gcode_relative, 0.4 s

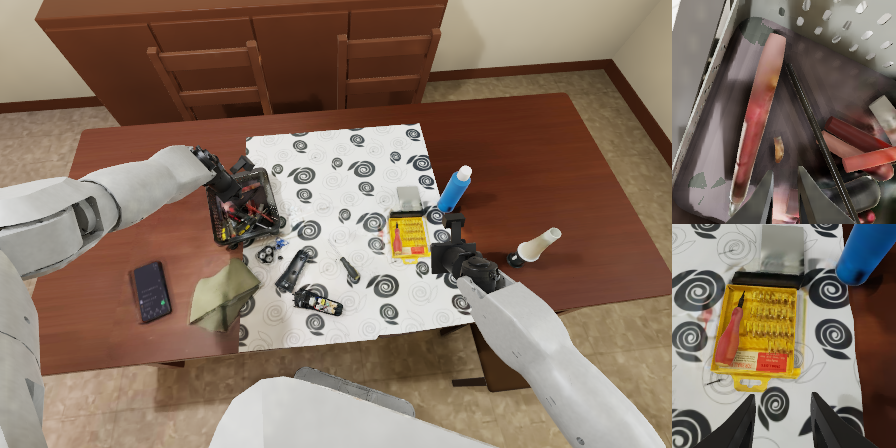R 526 -80 141, 59 26 -77, 40 -92 0, 34. L 559 528 40, 20 -12 -97, -51 -86 0, 15. Base. Head 17 63. Camera 139 76 920, 43 13 -89, 30 -95 0

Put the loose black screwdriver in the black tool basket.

T2 G91 G1 X-10.8 Y-26.1 Z60.0 A0.7 B-0.5 C-11.0 S20.2
